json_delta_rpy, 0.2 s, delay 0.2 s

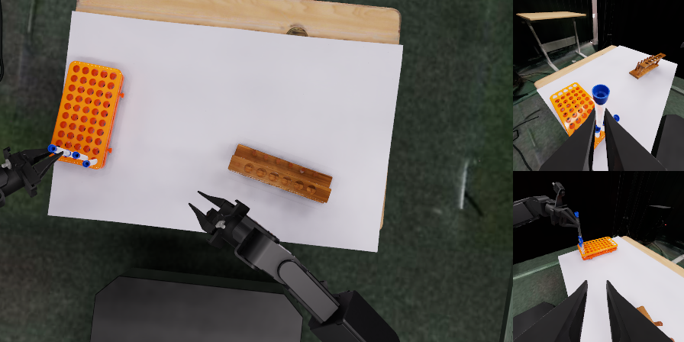R 440 -10 215, 46 82 -35, 87 -49 -1, 27. L 505 300 187, 61 -69 -39, -74 -67 2, 11. Camera 469 -128 1507, 4 1 -100, 12 -99 0

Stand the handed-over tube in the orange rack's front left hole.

{"right": {"position": {"x": -0.4, "y": 0.5, "z": -0.1}, "grip": 0.28}, "left": {"position": {"x": -0.4, "y": 5.9, "z": -22.9}, "rotation": {"roll": 0.0, "pitch": 0.1, "yaw": -0.3}, "grip": 0.05}}
